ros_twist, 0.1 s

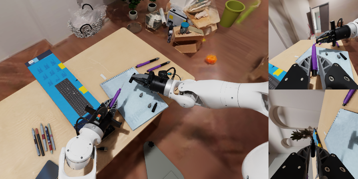R 509 -286 121, 90 42 -13, -9 -11 -99, 13. L 467 -147 130, 47 -84 -27, -88 -43 -18, 14. Camera 155 2 763, 40 -34 -85, -64 -77 0

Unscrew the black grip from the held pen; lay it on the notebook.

right_twist: {linear: {x: -0.082, y: -0.034, z: -0.116}, angular: {x: -0.66, y: 1.62, z: -0.02}}
right_gripper: {position: 0.000}
left_twist: {linear: {x: 0.000, y: 0.000, z: 0.000}, angular: {x: 0.00, y: 0.00, z: 0.00}}
left_gripper: {position: 0.000}
